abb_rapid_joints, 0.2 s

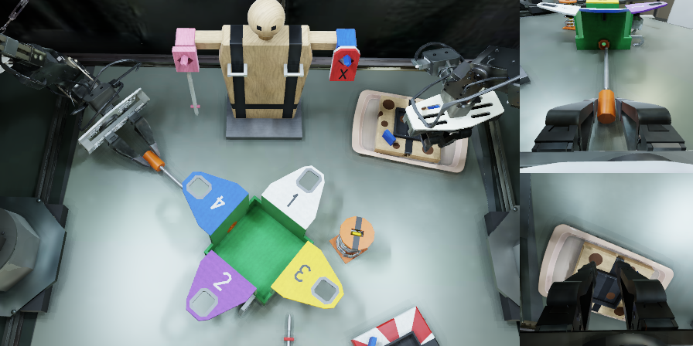R joints -48 -6 38 0 58 32, 199 -278 84, 0 -1 -100, -21 98 -1, 19. L joints 77 32 33 -57 81 157, 192 236 24, -62 -70 -35, -75 66 1, 21. Camera -176 27 808, 40 0 -92, 2 -100 0
T_ROB_R: MoveAbsJ [-47.7,-6.4,38.4,-0.1,57.6,31.7], vmax, fine, tool0;
T_ROB_R: g_MoveTo 19.1;
T_ROB_L: MoveAbsJ [76.7,32.4,33.3,-57.1,81.2,157.2], vmax, fine, tool0;
T_ROB_L: g_MoveTo 20.6;

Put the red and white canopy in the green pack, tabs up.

T_ROB_R: MoveAbsJ [-40.4,-10.2,41.7,0.1,57.7,27.3], vmax, fine, tool0;
T_ROB_R: g_MoveTo 19.8;
T_ROB_L: g_MoveTo 0.0;
